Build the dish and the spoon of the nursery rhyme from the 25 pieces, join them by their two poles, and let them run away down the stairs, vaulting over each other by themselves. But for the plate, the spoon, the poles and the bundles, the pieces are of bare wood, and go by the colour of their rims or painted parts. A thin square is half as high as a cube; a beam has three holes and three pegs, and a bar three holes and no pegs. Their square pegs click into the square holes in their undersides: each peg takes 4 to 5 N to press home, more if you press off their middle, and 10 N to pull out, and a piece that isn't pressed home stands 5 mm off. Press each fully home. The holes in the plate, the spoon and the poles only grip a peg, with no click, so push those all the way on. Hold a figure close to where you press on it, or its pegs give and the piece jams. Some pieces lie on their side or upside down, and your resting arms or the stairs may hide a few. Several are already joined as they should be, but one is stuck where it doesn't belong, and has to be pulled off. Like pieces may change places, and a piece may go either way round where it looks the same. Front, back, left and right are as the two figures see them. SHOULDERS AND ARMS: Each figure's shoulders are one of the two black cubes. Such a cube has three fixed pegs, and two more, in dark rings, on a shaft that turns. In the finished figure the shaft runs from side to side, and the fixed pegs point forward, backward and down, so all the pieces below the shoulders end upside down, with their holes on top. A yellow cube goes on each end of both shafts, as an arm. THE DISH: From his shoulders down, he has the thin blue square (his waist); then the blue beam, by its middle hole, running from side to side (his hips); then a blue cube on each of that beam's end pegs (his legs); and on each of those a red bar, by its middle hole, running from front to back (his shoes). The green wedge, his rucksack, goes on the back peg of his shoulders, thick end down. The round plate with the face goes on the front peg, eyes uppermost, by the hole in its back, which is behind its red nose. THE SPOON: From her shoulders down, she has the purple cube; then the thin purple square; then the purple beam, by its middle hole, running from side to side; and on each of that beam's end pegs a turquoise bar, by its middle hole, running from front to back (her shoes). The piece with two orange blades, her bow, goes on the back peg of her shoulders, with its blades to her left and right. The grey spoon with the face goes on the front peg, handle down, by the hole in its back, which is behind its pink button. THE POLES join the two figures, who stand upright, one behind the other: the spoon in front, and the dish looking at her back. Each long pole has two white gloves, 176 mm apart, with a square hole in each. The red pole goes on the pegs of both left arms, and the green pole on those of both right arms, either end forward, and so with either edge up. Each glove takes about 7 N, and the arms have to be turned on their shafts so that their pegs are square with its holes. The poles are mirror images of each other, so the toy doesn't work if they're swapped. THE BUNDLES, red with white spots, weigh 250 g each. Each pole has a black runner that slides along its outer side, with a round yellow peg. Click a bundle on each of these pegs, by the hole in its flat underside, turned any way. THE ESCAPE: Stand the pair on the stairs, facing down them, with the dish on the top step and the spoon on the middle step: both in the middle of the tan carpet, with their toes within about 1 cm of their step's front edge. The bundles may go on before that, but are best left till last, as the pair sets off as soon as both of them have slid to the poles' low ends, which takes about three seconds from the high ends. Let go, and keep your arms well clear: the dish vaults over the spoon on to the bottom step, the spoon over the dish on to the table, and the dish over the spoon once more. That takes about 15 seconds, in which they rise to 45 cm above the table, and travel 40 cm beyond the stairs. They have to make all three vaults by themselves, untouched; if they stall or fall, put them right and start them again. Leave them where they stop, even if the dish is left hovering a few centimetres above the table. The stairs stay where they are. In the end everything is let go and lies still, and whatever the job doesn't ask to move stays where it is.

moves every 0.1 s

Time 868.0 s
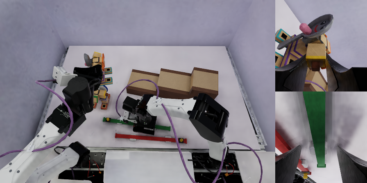C559 R514707319502600500518500598068 L455629358486511598546413516031

hold
hold
R500499500500500500460
R500499500500500500460
R500499500500500500460
R500499500500500500468
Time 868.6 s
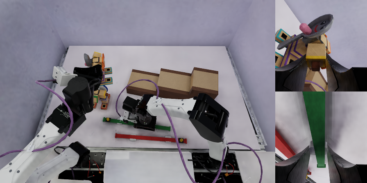C559 R514707319502600500518500598031 L455629358486511598546413516031

R500499500500500500469
R500499500500500500470
R500499500500500500470
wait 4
R499496500 L503500501500501499490
R499493500 L505500503501503498490
R500484501500499501490 L510499505501508496490
R500475503 L515498508501512494490
R502461508500496507490 L521498509500516492490
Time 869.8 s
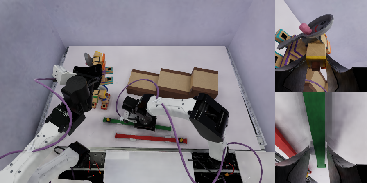C559 R514706319503600499518501598030 L455630359490511599546412515031

R504450513501493512490 L526497509501519491490
R506447514501491515490 L527495507501518490490
R508445515503488518490 L529490505502521489490
R511450513504485518490 L531488505502523487490
R510466508502487513490 L525487503503519489490
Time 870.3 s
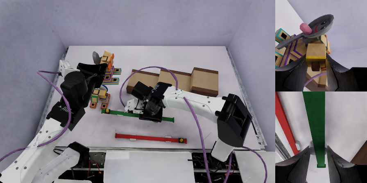C559 R517689325485599502510500599030 L462632362510516598541409510031

R513469507504486513490 L527485501503521489490
R513470507505484514490 L528484499503523488490
R515468507507483517490 L529484498503525488490
R512461510510482520490 L530484496502527487490
R507460510513482522490 L531484492502529488490
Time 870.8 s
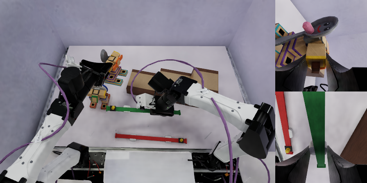C559 R525678328469595505496494600030 L468632362533517593532405505031

R503463510514481522490 L530483489502530488490
R500467510515482521490 L528483486502530488490
R498467510516482521490 L528483483501531488490
R495466510518483521490 L526484479501531489490
R493465510520483521490 L525484477501531489490
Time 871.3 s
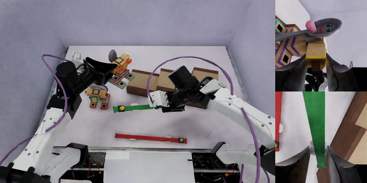C559 R529667331449585513484475596030 L474631360560515579522402502031

R491464510521484521490 L523485474501531490490
R489463511521484521490 L521486472501531490490
R486463511521485521490 L519487471500531491490
R484462511522485521490 L516488469500531491490
R483461511522485521490 L515490467499531492490
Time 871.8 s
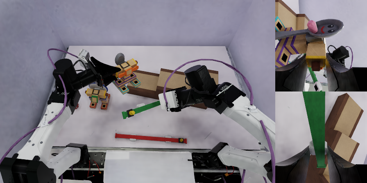C559 R528657333431569521478452585030 L479630353582509557512401499031

R482459511523485521490 L512492466498531492490
R484466509518488517490 L509493472499524494490
R484468508517489516490 L508495474498523495490
R484470506516489515490 L506496476498521496490
R486471506516490515490 L506498477497520496490
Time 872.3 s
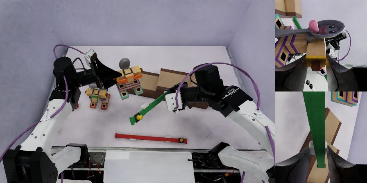C559 R525649336420555523478436573030 L482628345594504535505400498031

R488474505514492512490 L504499482497515497490
R489475504513492511490 L505499485497512498490
R489476504512493510490 L506500488497510498490
R491478505511493510490 L507502490496509499490
R491479504511494510490 L508502492496509499490
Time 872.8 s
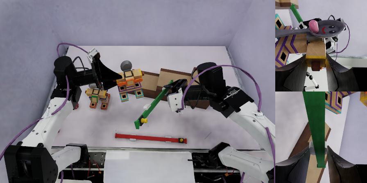C559 R523645338414546523479427565030 L483627342597502526503400497031

R492478504511494510490 L509503491495509499490
R491479503511494510490 L510502491496509499490
R493480502510495509490 L508501492496507499490
R494483501508496507490 L505501494496506499490
R496486500507497505490 L503501495496504499490
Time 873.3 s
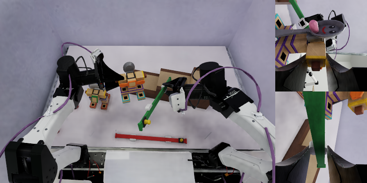C559 R522642339411540522481423561031 L485627341598501521502400498031

R496487500506497505490 L503501495496504499490
R497488501505497504490 L503502495496504500490
R497488501505498504490 L503503495496504500490
R497489501505498504490 L503503495496504500490
R497489500505498504490 L503503495495504500490
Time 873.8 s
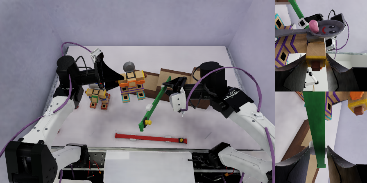C559 R522642339411539522481422560031 L485627341598501521502400497031

R497489500505498504490 L503503495495504500490
R497489500505498504490 L503503495495504500490
R497489500505498504490 L503503496495503500490
R497489500505498504490 L503503496495503500490
R497490500504498503490 L502503496495503500490
R498493501503499502490 L502503497495503500490
R499497501 L502503497495503500490
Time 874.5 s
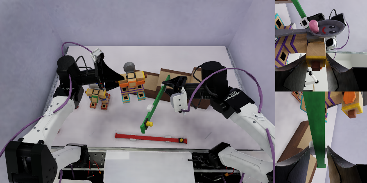C559 R521639339409536522482419557031 L485627341598501520501400497031

L502503497495502500490
L501504497495502500490
L501504497495502500490
L502504497495502500490
R497493503505497504490 L507504498495502500490
R493485506510493509490 L512504499495502500490
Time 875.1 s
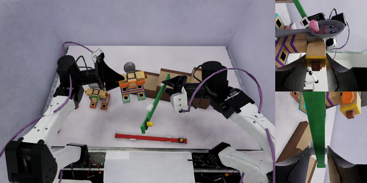C559 R521638339408534522483418555031 L485627340598501519501400497031

R491479507514489512490 L511504499495502500490
R490476507517487514490 L507503502496501500490
R490481505513489510490 L502502503496499500490
R490484503514488510490 L501502503497499500490
R491485503514488509490 L501502503497499500490
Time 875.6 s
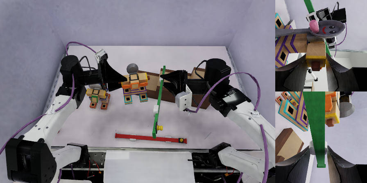C559 R518632342403518515489408538031 L487627339599501516501400498031

R494489503512490508490 L501502503497499500490
R495490503513489508490 L501502503497499500490
R495490502515487509490 L501502503497499500490
R496493501512489507490 L501501502497499500490
R497496500513488507490 L501501502497499500490
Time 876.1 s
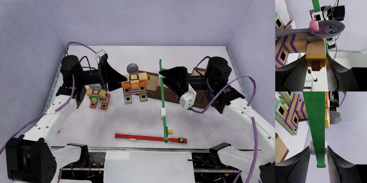C559 R517628343400507504494403521031 L488628340599501517501400499031

R498496498514487507490
R499498497515487506490
R499500498514488505490
R496501496511491503490
R493501496507493502490
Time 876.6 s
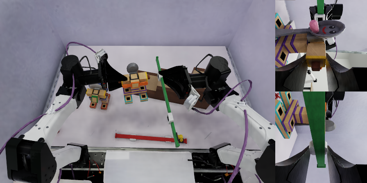C559 R517626342401501490499400503031 L488627340598501517501400500031

R493503498503497501490
R494505501
R495506502
R496507502497500499490
R496508503496500499490
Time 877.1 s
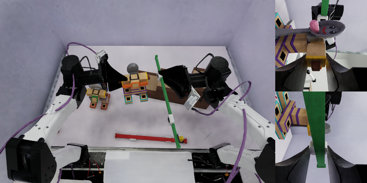C559 R516625341401500487501400497031 L488628340598502517502400501031

R496509503495501498490
R496509504495501498490
R496509504494501498490
R496510504494501498490
R496510504494501498490
R496509504494502498490
R497509504494502498490
R497509504494502498490
R497509503494502498490
R497509503494502498490
R497509503494502498490
R496509503494501498490
R497508503494501498490
R497508503495501498490
R497508503495501498490
R497508504495501498490
R497508503495501498490
R497508503495501498490
R497508503495501498490
R497508503495501498490
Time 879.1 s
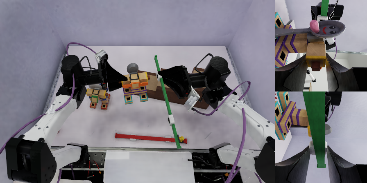C559 R516626341401500486501400497031 L488628340598502517502400501031

R497508503495501498490
R498507503495501498490
R499505504496502499490
R500503504
R500501503
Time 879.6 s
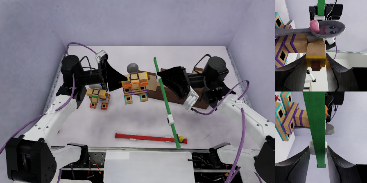C559 R515627341401500486499400501031 L488628340598502517502400501031

R500501502
R500500502
hold
hold
hold
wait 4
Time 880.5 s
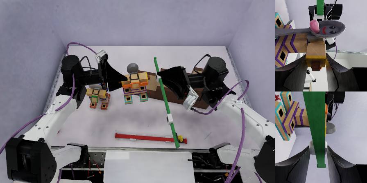C559 R515628342401500488499400503031 L488628340598502517502400501031

hold
hold
hold
hold
hold
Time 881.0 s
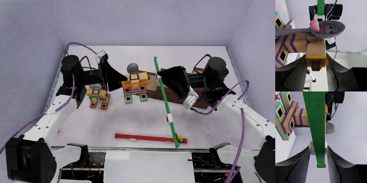C559 R515627342401500488499400502031 L488628340598502517502400501031

L502500500
L503500500
L505500499
L506500500
L507500501
L508500502
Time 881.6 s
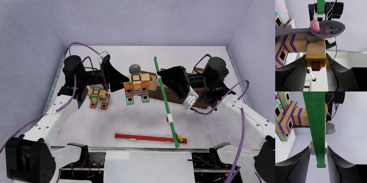C559 R515627342401500488499400502031 L490628339599502516502400501031

L506500502
L505500503
L504500504
L505500504
L505500504
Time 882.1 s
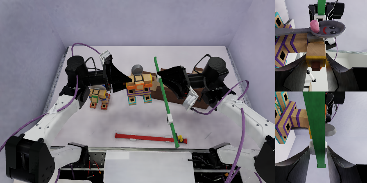C559 R515627342401500488499400502031 L492628339599502516502400502031

L505499504
L504498504
L504498504
L503497504
L502497503
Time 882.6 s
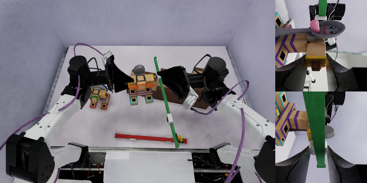C559 R515627342401500488499400502031 L494629339599503516502400503031

L501497503
L501497503
L500497502
L500497502
L500497502
L500497502
L500497502
L500498502
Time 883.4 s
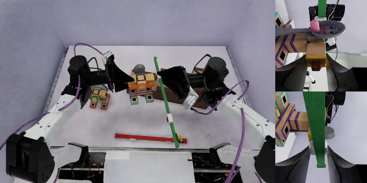C559 R515627342401500488499400502031 L494628339599502517502400502031

L500498501
hold
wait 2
L500498500
L500497500
L500497500
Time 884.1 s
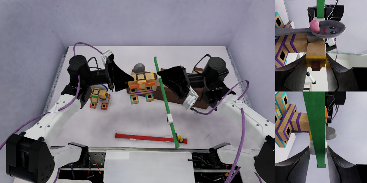C559 R515627342401500488499400502031 L494627340598502517502400501031

hold
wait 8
R497500500
R494499499
R492498499
R494499501
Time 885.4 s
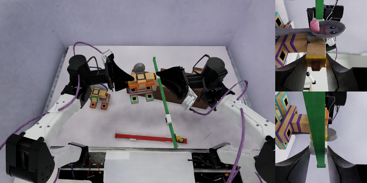C559 R514628341401500488500400502031 L494627340599502517502400501031

R496499501
R498499502
R499498501
R499498501
R498499501
R499499501
R499498501
R499499501
R498499501
R499499501
R499498501
R499498501
R498498501
R498498501
R499498501
R499499501
R499499500 L502500501
R500500500 L504500501
R498501496500498500490 L507501502
R496501493500496500490 L510501502
R494502490499495499490 L511501502
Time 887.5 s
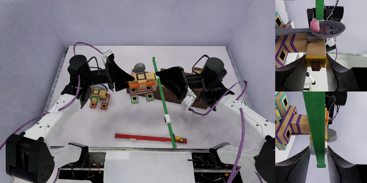C559 R514628342401500488500400502031 L495627340598502518502400502031

R492502487499493499490 L512501503
R492503486499492499490 L509502503
R492503485498492499490 L509502503
R492502485498492499490 L509502503
R492502485498492499490 L509502502
R493502488498494499490 L507501502
R495502491498495499490 L505501501
R496501493499496500490 L505501501
R497501495499497500490 L503500500
R498500498499499500490 L502500500
R500500500 L501500499
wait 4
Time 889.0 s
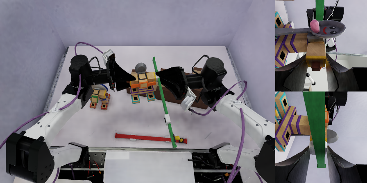C559 R514628342401500488500400501031 L495627340598502518502400502031

hold
hold
hold
hold
hold
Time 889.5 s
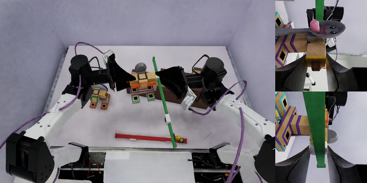C559 R514628342401500488500400502031 L495627340598502518502400502031

hold
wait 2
L501500500
R497500495500498500490 L503500501
R494501490499496499490 L505501501
R492502487499494499490 L507501502
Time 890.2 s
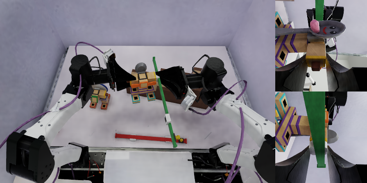C559 R514628342401500488500400502031 L496628340598502518502400501031

R490502483499492499490 L508501502
R490502482499491499490 L509501501
R489502480499491499490 L509501501
R489502480499491499490 L509501501
R489502480499491499490 L509501501
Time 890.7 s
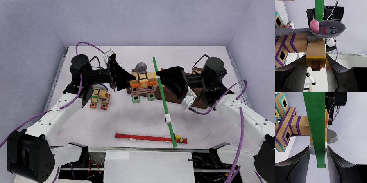C559 R514628342401500488499400503031 L496628341599502517502400502031

R489502480499491499490 L509498501500501503490
R489501480500491499490 L509495501500501507490
R489502480500491499490 L509494500500501508490
R488503480499490499490 L509495499500501509490
R488506480497490499490 L509503495499497501490
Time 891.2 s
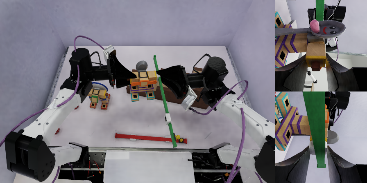C559 R514626342401500489500400499031 L496625341599507515507400500031

R488508480496490498490 L509510491498494495490
R488509480496490498490 L508514495498496490490
R488508480497490498490 L508516500499499488490
R488506483498492499490 L508511503499502491490
R488506483498492499490 L508508503499502494490
